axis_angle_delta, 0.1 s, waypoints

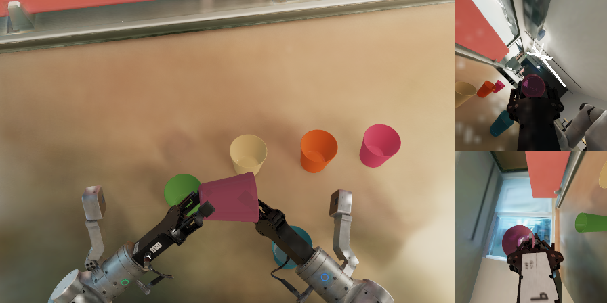R 434 -41 251, 77 60 20, 15 14 -98, 5. L 428 29 286, 39 -83 39, -70 1 72, 57. Camera 177 32 974, 43 -7 -90, -16 -99 0

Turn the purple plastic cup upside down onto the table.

right position: 0.1 -0.1 0.1; rotation: 0.95 0.31 0.09 0.1; gripper: 2.2
left position: 0.0 0.0 0.0; rotation: -0.93 -0.18 -0.32 0.5; gripper: 4.2
